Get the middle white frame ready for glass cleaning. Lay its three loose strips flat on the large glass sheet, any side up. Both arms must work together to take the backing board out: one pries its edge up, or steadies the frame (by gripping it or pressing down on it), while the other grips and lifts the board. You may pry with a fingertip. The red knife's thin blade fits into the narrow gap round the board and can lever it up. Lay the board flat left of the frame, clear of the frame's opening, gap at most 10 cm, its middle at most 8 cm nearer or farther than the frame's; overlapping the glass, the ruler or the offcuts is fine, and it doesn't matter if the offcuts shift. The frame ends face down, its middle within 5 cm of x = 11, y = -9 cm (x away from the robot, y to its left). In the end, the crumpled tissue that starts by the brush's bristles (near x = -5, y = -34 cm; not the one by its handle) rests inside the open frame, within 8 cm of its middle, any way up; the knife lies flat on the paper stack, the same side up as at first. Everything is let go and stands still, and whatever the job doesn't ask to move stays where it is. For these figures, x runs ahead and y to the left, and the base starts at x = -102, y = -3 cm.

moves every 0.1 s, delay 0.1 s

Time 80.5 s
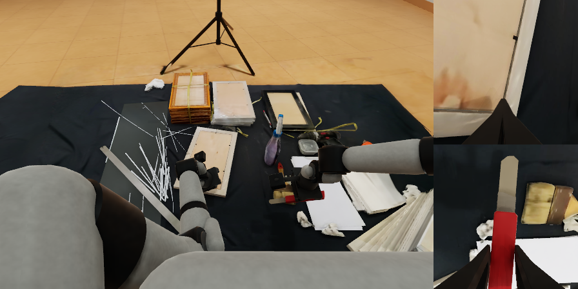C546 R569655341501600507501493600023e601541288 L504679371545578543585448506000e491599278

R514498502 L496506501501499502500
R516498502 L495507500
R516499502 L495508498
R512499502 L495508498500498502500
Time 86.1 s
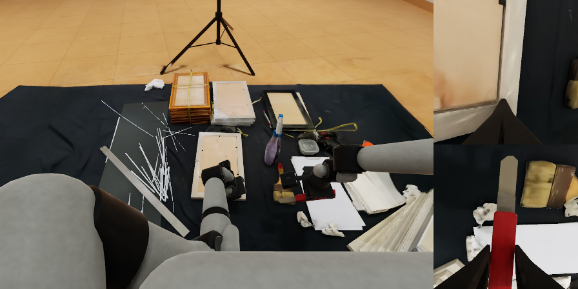C546 R576654342501600507501493600023e603539286 L527683362547582533586449506000e498598276

L523505477495502497500e500506491
L520506477495502497500
L517505480495502497500
L516505482496502497500
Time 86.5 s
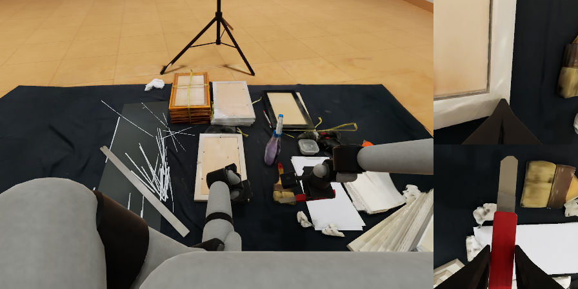C546 R576654342501600507501493600023e603539286 L532683357548583529585448506000e498600274

L515505482496502497500
L500500500500500500500 B500500500
L500500500500500500500 B500500500
L497501503
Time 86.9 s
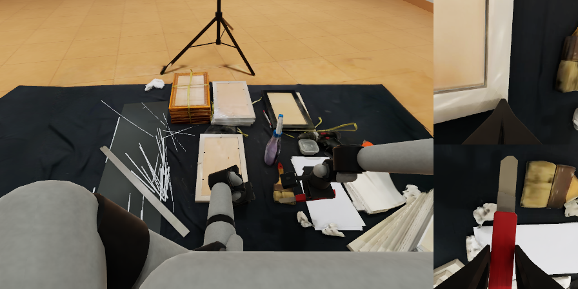C546 R576654342501600507501493600023e603539286 L533683355548583528586449506000e499600273

L499500503
L499485502
L501470501
L506476502
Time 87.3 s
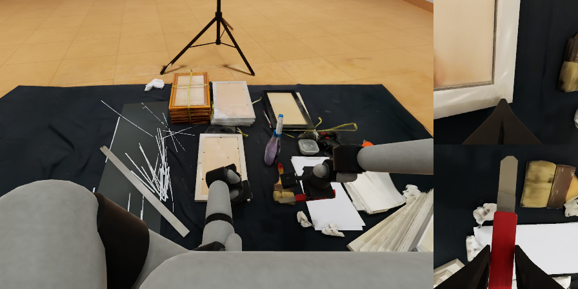C546 R576654342501600507501493600023e603539286 L530680356546584528587451507000e499600272

L510491500500500497500
L510498498500500497500
L509497500500501497500
L508497501500501497500
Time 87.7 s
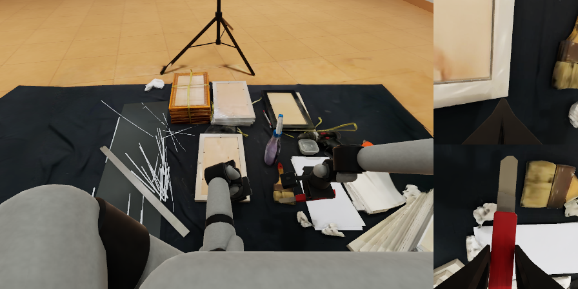C546 R576654342501600507501493600023e603539286 L529677356545585528587451507000e500601270

L509495502500500497500
L506496502
L505497502
L503500500
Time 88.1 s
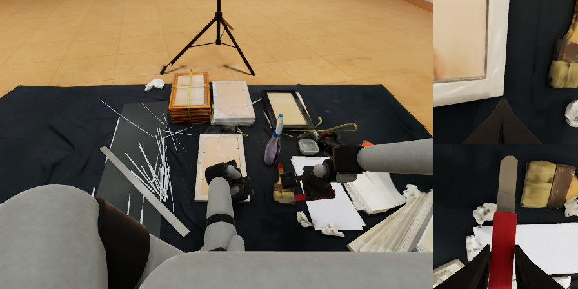C546 R576654342501600507501493600023e603539286 L531676356546584528586450507000e500601270

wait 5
L489496504501501503540
L477492507501501505540
L466492513502501508535
L460498513502501509515
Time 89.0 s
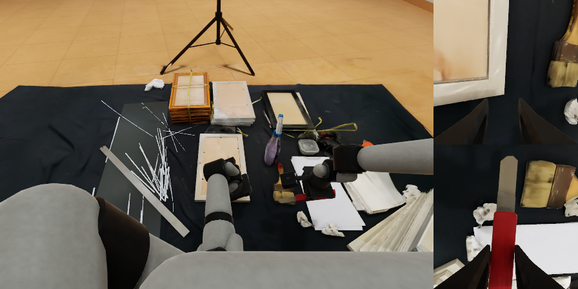C546 R576654342501600507501493600023e603539286 L528673357545585528588452505035e499601271

L463501511501501508500
L459503511501500509500
L460502512501500509500
L459503512501501509500
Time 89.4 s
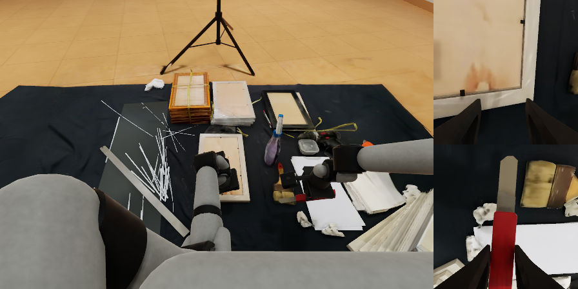C546 R576654342501600507501493600023e603539286 L515672362536589529592461503044e493601274

L458505511500501509500
L457506511500501510500
L459505512501500509500
L473503508501500506500
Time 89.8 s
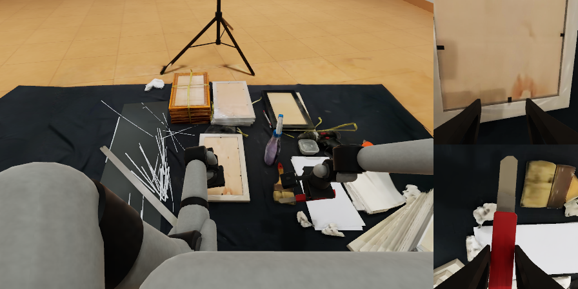C546 R576654342501600507501493600023e603539286 L501673366527592528596472501044e487599278

L477504507501500505500
L477505507501500505500
L474505508502500505500
L476504507502500505500
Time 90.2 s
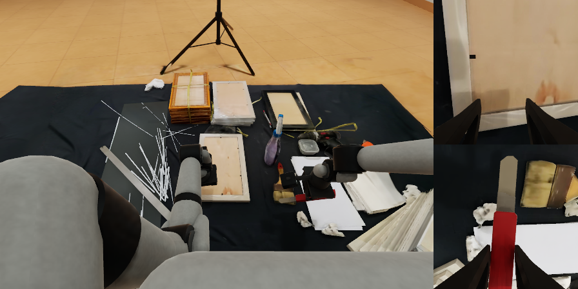C546 R576654342501600507501493600023e603539286 L494674368521593529597478500044e484598280

L482504505501500504500
L485504505500499503500
L486505505501499503500
L487504505501500503500
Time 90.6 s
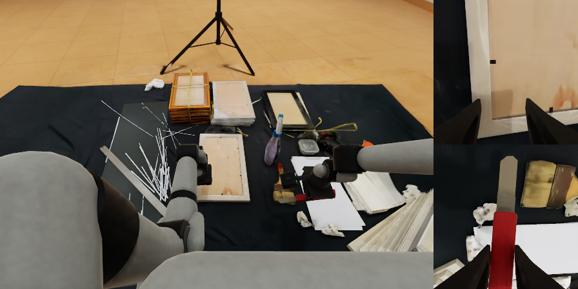C546 R576654342501600507501493600023e603539286 L489676369518594529598482500044e482597282

L487505503
L486505504501500503500
L486504504501499503500
L490503502
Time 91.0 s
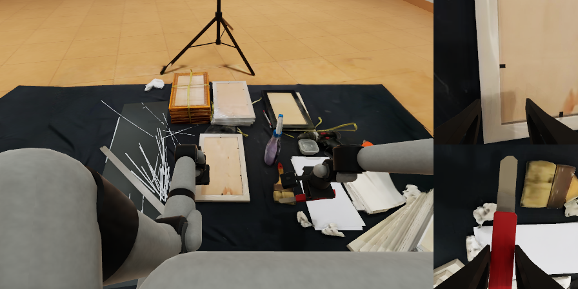C546 R576654342501600507501493600023e603539286 L487677370516594529599484499044e481596283

L492502502
L493501502
L493501502
L493501502
L493501502
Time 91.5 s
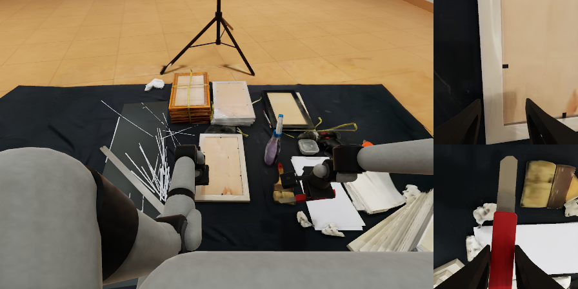C546 R576654342501600507501493600023e603539286 L486678370515594529599484499044e480596284

L495501502
L497501500
L498501500
L499502500
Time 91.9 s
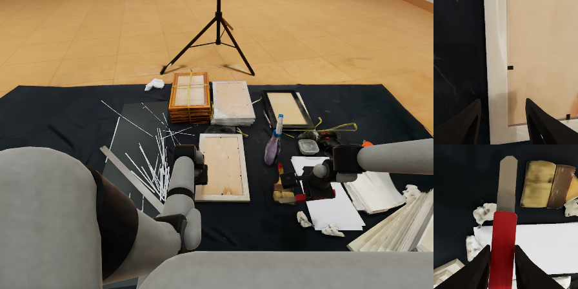C546 R576654342501600507501493600023e603539286 L485678371515594530599485499044e480596284

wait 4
L500505503
L500509504
L500509504
L503507504
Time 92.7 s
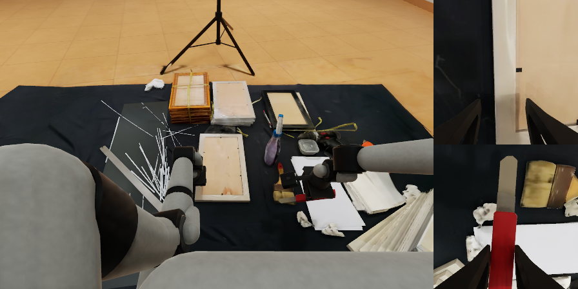C546 R576654342501600507501493600023e603539286 L483680371513595529599486500044e480594286

L503505503
L503504502
L502505501
L502505501
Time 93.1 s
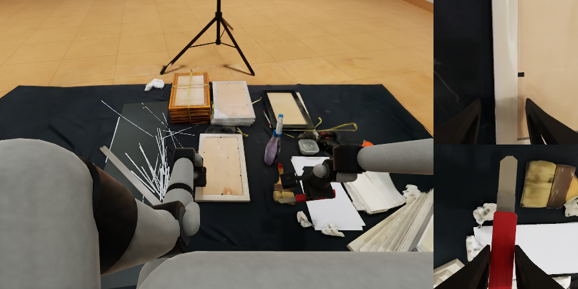C546 R576654342501600507501493600023e603539286 L483683372513595530599486500044e479592288

L502504501
L502504501
L502503501501500499467
L503501501500500499467
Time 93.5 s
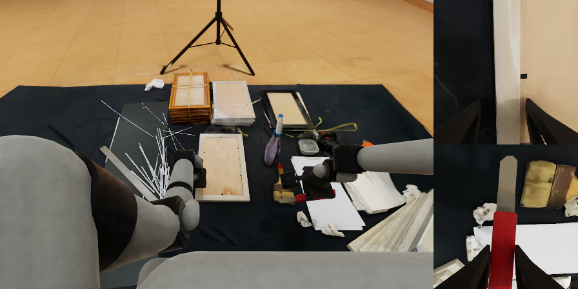C546 R576654342501600507501493600023e603539286 L483684372514594530599486500037e479591290

L502501499500500500480
L502502498500500500490
L502502499500500500490
L503502499500500499490
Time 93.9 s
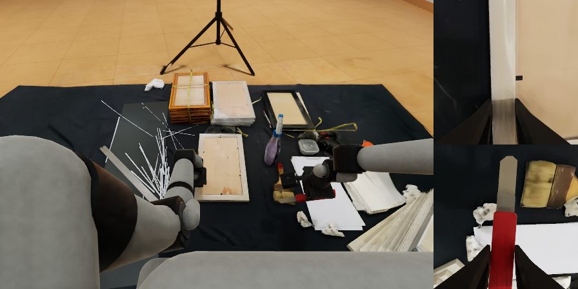C546 R576654342501600507501493600023e603539286 L483684373514594531599485500022e480591290

L502501499
hold
L501502499
L501502499
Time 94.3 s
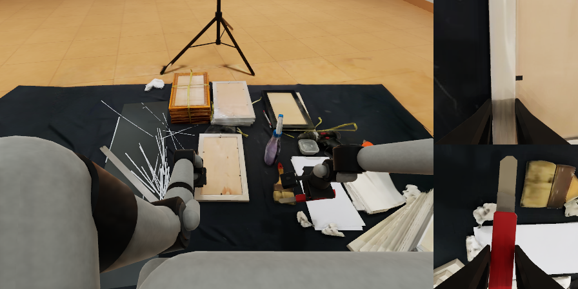C546 R576654342501600507501493600023e603539286 L483684373514594531599485500022e480591289

hold
L503501495499500500490
L506502489497500500490
L507502486497500500490
L507503485497500500490
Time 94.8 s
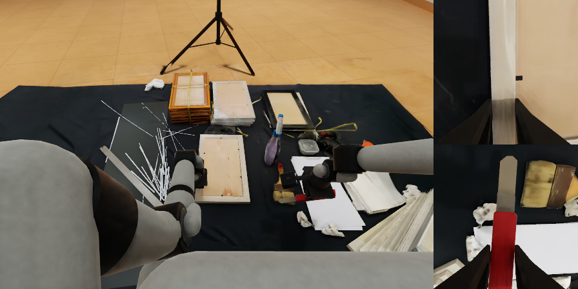C546 R576654342501600507501493600023e603539286 L484684370514595529599486500022e480593287

L508503485497500500490
L507503486497499500490
L507503486497499499490
L508502485496499499490
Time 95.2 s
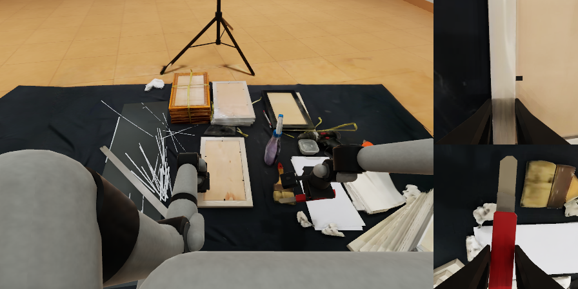C546 R576654342501600507501493600023e603539286 L487684366513596526599486501022e482597282

L509502484496500499490
L509503485497500499490
L509503485497499499490
L509502485496499499490
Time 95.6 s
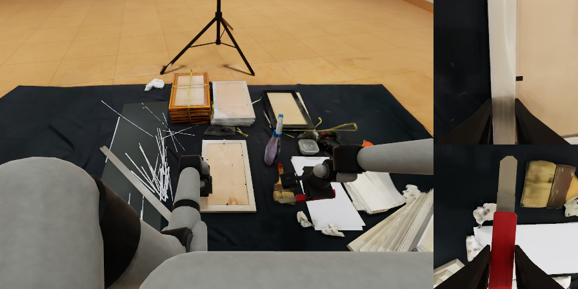C546 R576654342501600507501493600023e603539286 L489684361513596523599486501022e483599279

L510502485496500499490
L510502485497500499490
L509502485497499499490
L509502485497499499490
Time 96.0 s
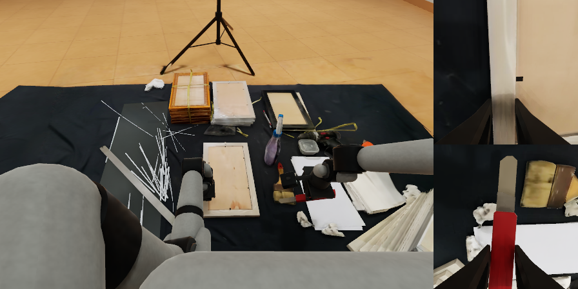C546 R576654342501600507501493600023e603539286 L491684356513597520599486503022e485601275

L509502486497500499490
L508502487497500499490
L507502490497500499490
L506502493
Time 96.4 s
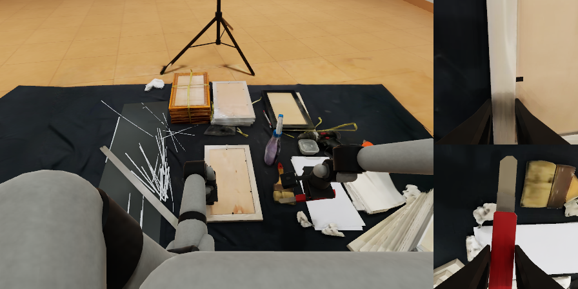C546 R576654342501600507501493600023e603539286 L493684351513598517599487503022e487603272

L505502493
L506502491498500499490
L506502491
L506502492498499499490
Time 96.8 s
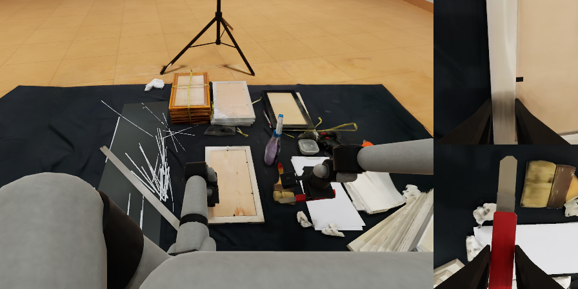C546 R576654342501600507501493600023e603539286 L495684349513598516599487503022e487603271

L505502494
L504502496
L502502497
L502502497
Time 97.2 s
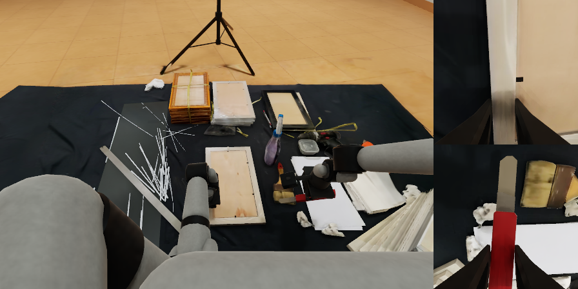C546 R576654342501600507501493600023e603539286 L495684348513598515599487504022e488604270

L503502497
L502502497
L502502498
L501502499
hold
L501501502
L502501505500499500490
L503501507500498500490
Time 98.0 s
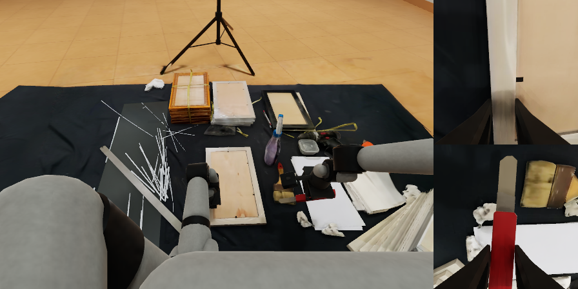C546 R576654342501600507501493600023e603539286 L496684348513598514599486505022e489604270

L502501509
L500501507501499500514
L498501505501499501512
L497500504501499501509
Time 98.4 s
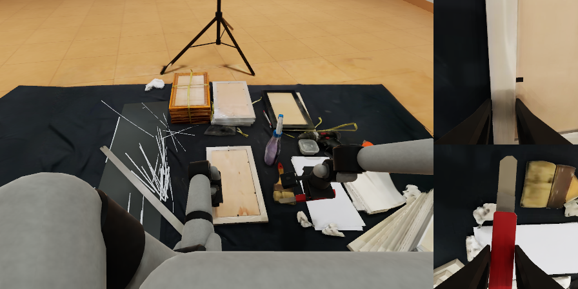C546 R576654342501600507501493600023e603539286 L498684349514598513599485506028e490602272

L496500505
L495500505
L495500505
L497487503
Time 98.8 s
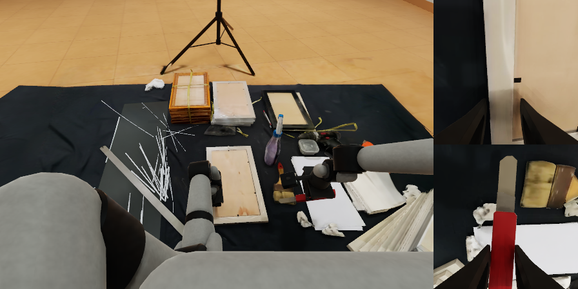C546 R576654342501600507501493600023e603539286 L498684349514598513599485507033e490602272

L498473502
L499478502
L501494500
L501504496
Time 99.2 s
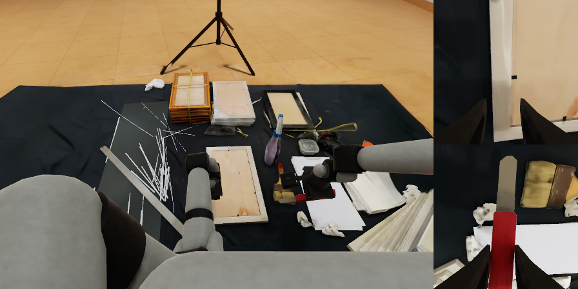C546 R576654342501600507501493600023e603539286 L497676351514598516599485508033e491602272

L501503497
L500501498
hold
hold
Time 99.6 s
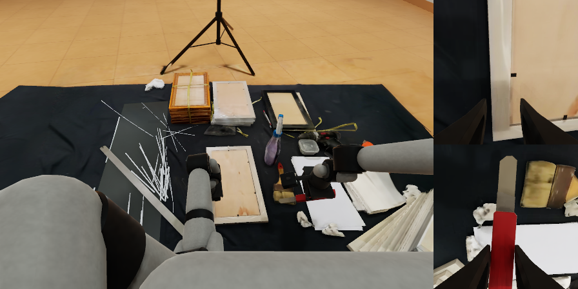C546 R576654342501600507501493600023e603539286 L497677350514598515599485508033e491603271

hold
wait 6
L503497508502500493466
L507493516504499486466
R489502501500500493490 L508496523505499483481
